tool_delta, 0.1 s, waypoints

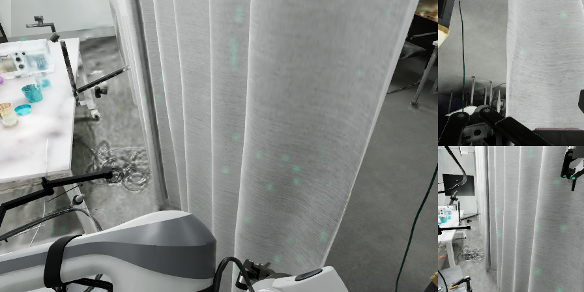R 124 495 266, 33 69 65, -89 0 46, 86. Camera 1027, 0 62 78, 100 0 0

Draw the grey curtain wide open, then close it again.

R466469521498497498474
